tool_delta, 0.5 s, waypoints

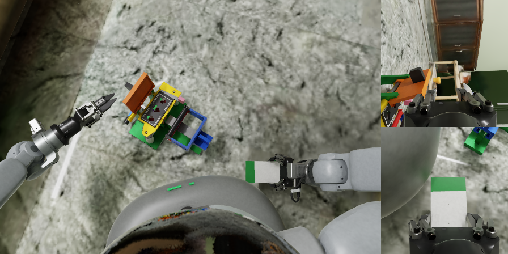R 266 1154 128, -34 94 10, 2 -11 99, 73. L -232 964 327, 78 6 63, 7 -100 1, 40. Camera 1261, 0 97 24, 100 0 0

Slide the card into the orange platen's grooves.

R578541495491512478490 L468517488510491527493
